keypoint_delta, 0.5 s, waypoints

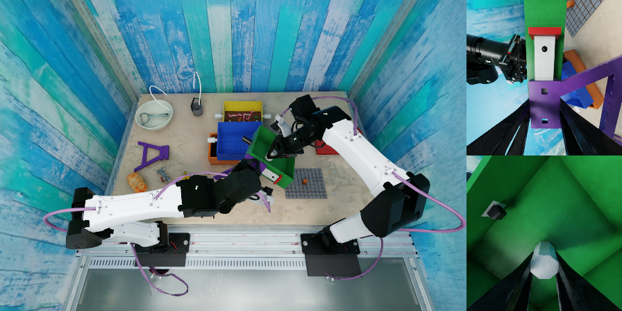R 120 643 363, -58 82 -1, 77 55 32, 26. L 45 580 292, 45 48 75, -47 85 -26, 40. Camera 852, -2 87 49, 100 2 0

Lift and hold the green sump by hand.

R501501501518512506478484490 L511502492504496501500504499
